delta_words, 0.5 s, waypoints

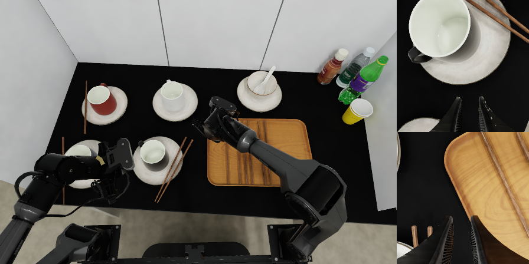R 43 726 351, -3 94 33, 90 17 -40, 16. L -222 690 216, 29 92 27, 28 19 -94, 16. Camera 832, 0 90 44, 100 0 0

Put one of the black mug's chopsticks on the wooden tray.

R left 68 down 31 near 14 tipnear 2 cw 2 open 1 L left 72 down 4 near 12 ccw 24 tipright 3 open 1
